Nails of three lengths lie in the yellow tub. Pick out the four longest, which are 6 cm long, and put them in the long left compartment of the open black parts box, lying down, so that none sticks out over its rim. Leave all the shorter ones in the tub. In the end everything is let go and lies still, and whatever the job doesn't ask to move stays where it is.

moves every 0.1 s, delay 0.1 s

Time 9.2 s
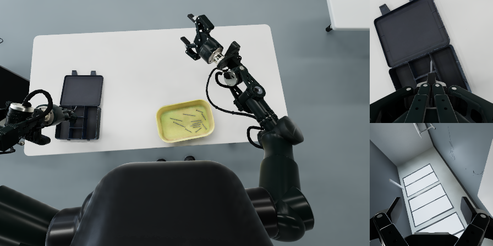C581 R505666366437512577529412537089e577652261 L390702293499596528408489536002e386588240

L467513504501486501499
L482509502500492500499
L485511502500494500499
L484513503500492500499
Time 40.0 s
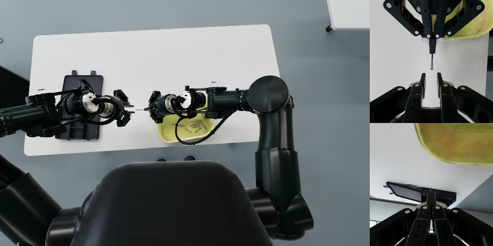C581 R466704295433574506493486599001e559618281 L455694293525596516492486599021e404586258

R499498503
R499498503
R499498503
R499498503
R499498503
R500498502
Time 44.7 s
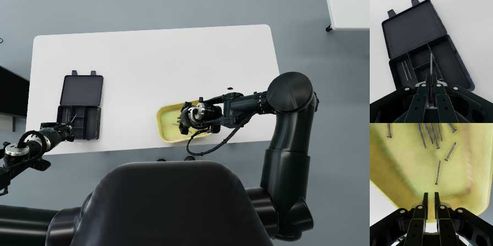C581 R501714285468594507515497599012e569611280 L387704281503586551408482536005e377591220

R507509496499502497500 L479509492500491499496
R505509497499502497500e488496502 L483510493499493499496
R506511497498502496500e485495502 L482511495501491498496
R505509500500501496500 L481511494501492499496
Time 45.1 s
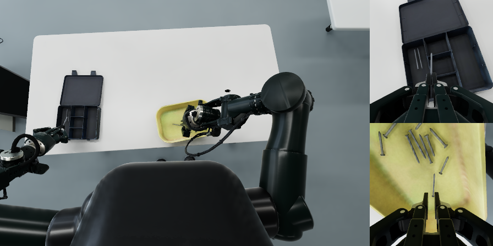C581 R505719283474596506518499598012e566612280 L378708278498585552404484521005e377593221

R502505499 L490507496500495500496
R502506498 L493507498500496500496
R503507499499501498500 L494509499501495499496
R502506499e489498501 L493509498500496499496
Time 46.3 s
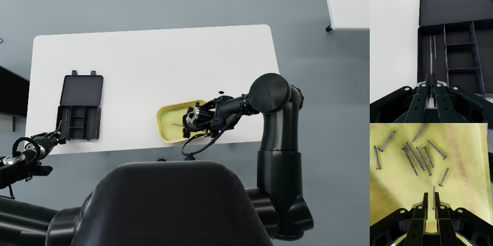C581 R506724282479598505522500598012e560613281 L370716276491584553401487505005e377599226

hold
hold
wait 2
R492504499 L498507499
R485507499 L495514498
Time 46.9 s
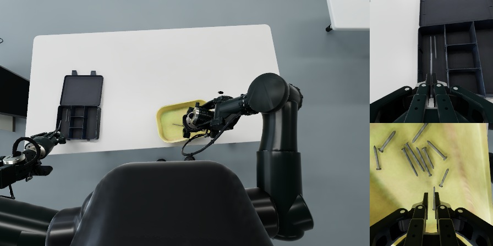C581 R506724282479598505522499598012e559612281 L370716276491584553401486504005e377599226

R489512498 L497522497
R496516499 L499527498
R500513499 L502523498
R500508498 L502517497
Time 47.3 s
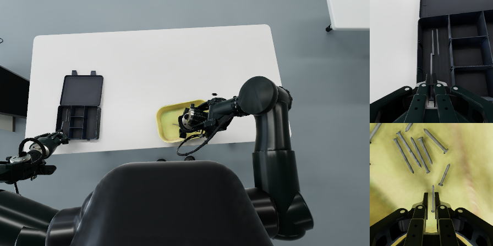C581 R503729282479598506522499598012e555616281 L368724276490584553401486504005e378606231

R500504499499500499488 L501508498500501500514
R500502499499500499488 L501503499500501500507
R500501496
R500501495
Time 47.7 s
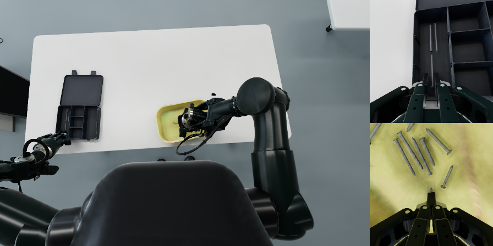C581 R503731283480598506522499598002e555618281 L368727276491584553401486505013e379609233

R500501495
R500501496
R500501496
R500497496 L500492499
R500494496499499501499 L500484499500502500500
R499487499501498503499e511494501 L505475502499507501500
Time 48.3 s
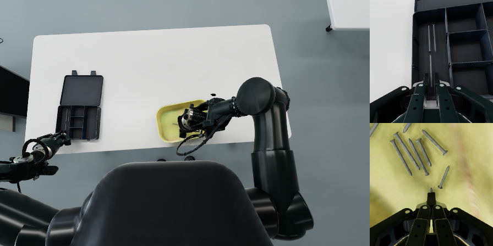C581 R503730282480598505522500598002e554617281 L369727276491584553401486506012e379608232

R498483502502498504499 L512471504498511502500
R496482503502497505499 L521473508499512502500
R492483505503497505499 L527478510499513502500
R490484505502497505499 L531482510499514502510
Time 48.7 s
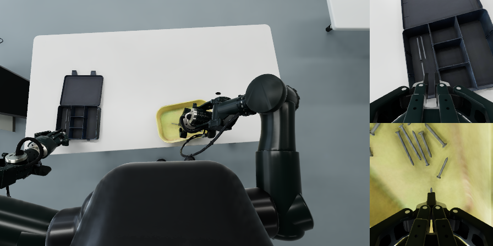C581 R501724282474596506518499598002e559614281 L376716276498586551404484523012e378598228

R488485506502496506499 L531484510499514503510
R487487507502497506499 L532486509499513502506
R487488506502497506499 L533486509499514502500e500494496
R486489506503496506499 L533487508498514502500e501495498
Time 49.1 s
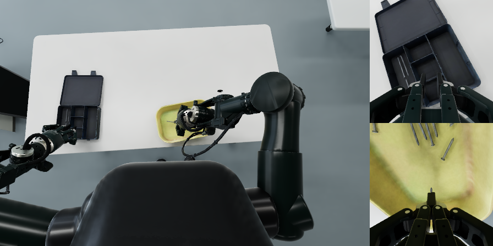C581 R496718284466594507513498599002e560611281 L389710279506588548412482543021e379594227

R486489506503497505499 L533487510499513502500
R485489506502497505499e505502500 L534488510499514502500
R484490506502496506499e506504500 L535489510498515502500
R486492506501497506499 L536489510498515502500
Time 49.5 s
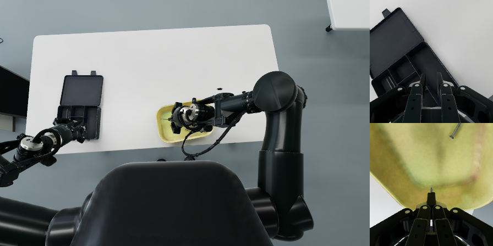C581 R490714286458591508508495600002e561610281 L402706282512589543423481561021e380592229

R485492506501497506499 L536489510499515502500
R485492508502497506499 L536490509498515502500
R485492507503497505499 L536490508498515502500
R484493505502497505499 L536490509498515502500
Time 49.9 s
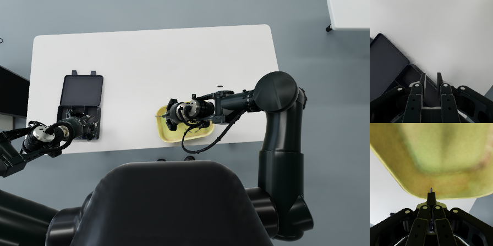C581 R484711289451587508504493600002e562611281 L416702285517591537438481576021e384589236

R483492505502497506499 L536491508498515503500
R484493506502497506499 L536491508498515503500
R484494505502496505499 L536491507498516502500e515497519
R483494506502496505499 L535491509499515502500e517497519
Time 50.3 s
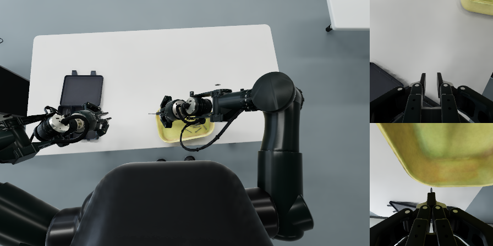C581 R478708292444582508500490600002e561612281 L431699288521593529457482588021e390587245

R483493506502497506499e501510500 L534492509498514502500
R485494505502497505499e502511500 L532493508498514502500
R489497504501498504499 L527494508499512502500
R490497504501498504499 L521495505499509502500
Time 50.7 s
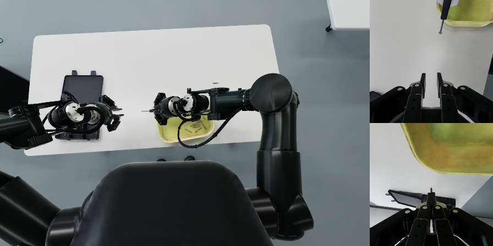C581 R472705294438578508496487599002e560614281 L443696291524594523474484595021e397585251

R494498501 L512497503500505501500
R495498501 L510497503500504501500
R494498501500499502499 L510497503500505501500e515493507
R494498502 L511497504500505501500e516493507
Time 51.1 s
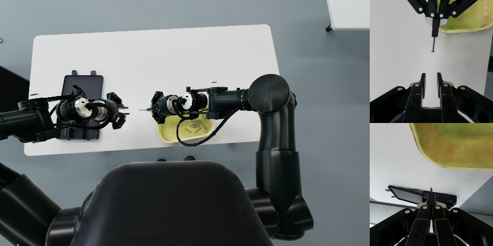C581 R468704295435576507495486599002e559615281 L450695292524595519484484598021e402584255

R496499501501499501499 L507498503500503502500
R495499500 L507498502500503501500
R496499501501499502499e503507499 L507498502499503500500
R496498502e504508499 L507498503500503500500
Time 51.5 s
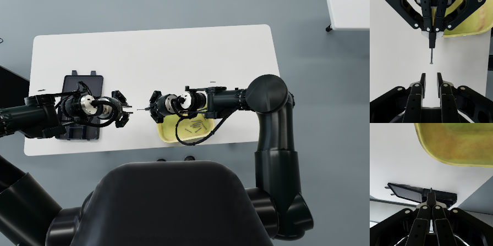C581 R467704295433574507493485599002e558616281 L453694293524596517490485598021e407583258

R498500501 L508497503500503501500
R498499501 L505498502e509495503
L502499502
hold
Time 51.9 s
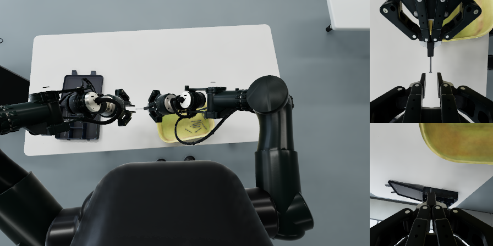C581 R466703296433574507493485599002e559618281 L455694293524596516493486599021e410582259

hold
hold
L504505502
L509511503
L510515502
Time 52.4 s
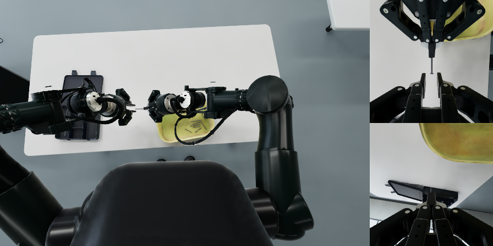C581 R466703296433574507493485599002e559618281 L456695294524596516493485599021e411583260

L509516502
L505510501500500500479
L502504500500500499479
L501501500500500499491
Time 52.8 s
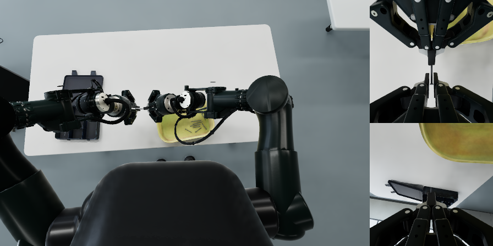C581 R466703296433574507493485599002e559618281 L459700295524596516493485599007e414586263

hold
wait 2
R500500500500499501519
R500500500500499501519
R501501500500500500514
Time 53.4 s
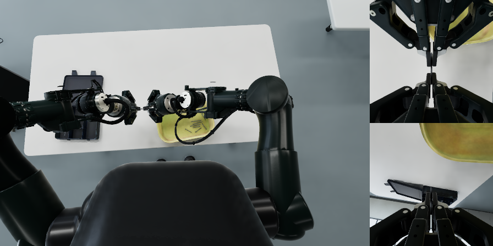C581 R465703296432573506493485599012e559618281 L459700295524596516493485599005e413587263

hold
hold
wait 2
R512496502500501500500 L486494498500495499496
R523492502501502500500 L473487495500490497496
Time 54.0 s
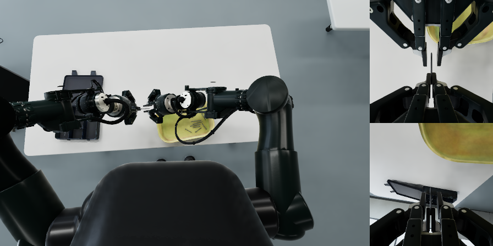C581 R466703296432573506493485599020e560618281 L458699295525596516492485599005e412586262

R519493504 L478490497500492498496
R518493505501501500500 L477493497501490497496
R523492506501502501500e524496496 L470495494501486496496
R527492509501503500500e527496494 L463497492500484496496
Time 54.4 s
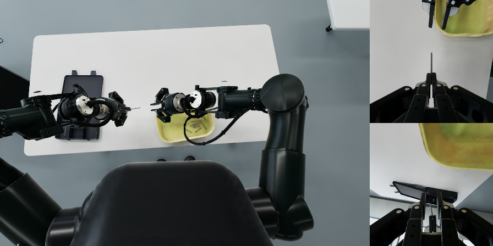C581 R475700297432573509495483598020e568615280 L448696293526594521477485596005e403584256

R527493509500503500500 L465498492500484495496
R527493511501503501500 L465501491500483495496
R527494512501503500500 L464502491500483495496
R527494512501503500500 L465503490500484495496
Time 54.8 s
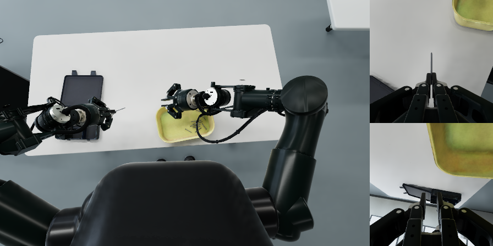C581 R486698301432573513499482598020e577612277 L434695291527592527455487588005e392584245

R526493513501503501500 L464504490500484495496
R526495514501503500500 L464505490500483495496
R526495515501503500500 L464505491500483495496
R526495516501503500500 L465506491500483495496
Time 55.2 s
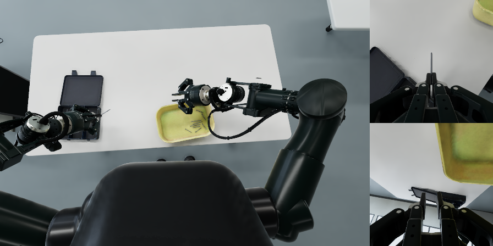C581 R496696306433572516503481598020e585610274 L420697287527590534435491575005e384586234

R526496517502503500500 L465507491500483495496
R525496517502503500500 L464508490500484495496
R526496516 L464508490500484495496
R526496516501503500500 L465509490499483495496
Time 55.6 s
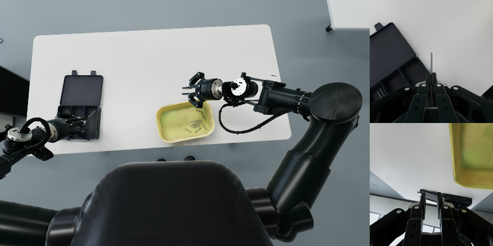C581 R507694312433572520507479598020e590608271 L406699284525588541419496558005e380588225

R525497518502503500500e512502492 L465510490499483496496
R524498517501503500500e511503492 L465511489500484496496e495508487
R525497517501504501500 L466512489500484495496e496508490
R524497517501503501500 L466513489500484495496
